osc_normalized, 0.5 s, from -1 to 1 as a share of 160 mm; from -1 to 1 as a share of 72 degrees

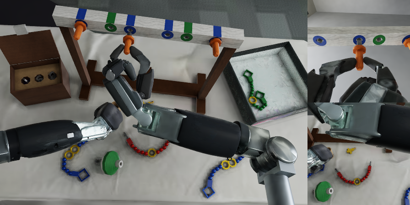R 465 25 337, 94 -7 34, 7 100 0, 12, tips 9 21 126, 9 67 142, -2 35 87, -18 32 83, -36 29 82. L 405 102 10, 22 23 -95, 75 -66 1, 15, tips -8 16 126, -4 62 143, 4 34 85, 21 31 80, 37 31 78. Camera 154 1 757, 40 -7 -91, -1 -100 7

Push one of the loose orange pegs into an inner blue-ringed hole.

[0.020, -0.001, -0.010, 0.002, -0.002, -0.004, 1.00, 0.000, 0.000, 0.000, 0.000, 0.000, 0.000, 0.000, 0.000, 0.000, 0.000, 0.000, 0.000, 0.000, 0.000, 0.000, -0.018, -0.010, 0.352, -0.031, -0.035, -0.002, 0.49, 0.000, 0.000, 0.000, 0.000, 0.000, 0.000, 0.000, 0.000, 0.000, 0.000, 0.000, 0.000, 0.000, 0.000, 0.000]
